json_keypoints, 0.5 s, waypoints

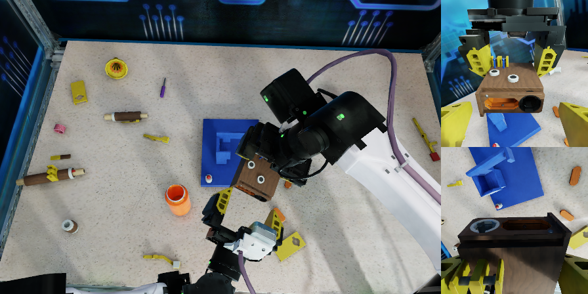R 290 -45 215, 12 31 -94, -33 -88 -34, 76. L 208 -18 212, 94 -35 0, -33 -88 -34, 86. Camera 34 34 826, 43 1 -90, 4 -100 1
{"right": {"points": [275.6, -82.8, 328.4, 305.7, -2.7, 231.6, 274.5, -87.5, 199.2]}, "left": {"points": [95.7, 24.4, 211.7, 190.5, -64.6, 193.6, 225.6, 29.1, 229.6]}}

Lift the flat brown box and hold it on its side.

{"right": {"points": [276.5, -98.7, 350.4, 299.4, -37.7, 246.0, 281.5, -86.5, 228.0]}, "left": {"points": [95.6, 24.0, 211.5, 190.7, -64.5, 194.0, 225.4, 29.1, 229.2]}}
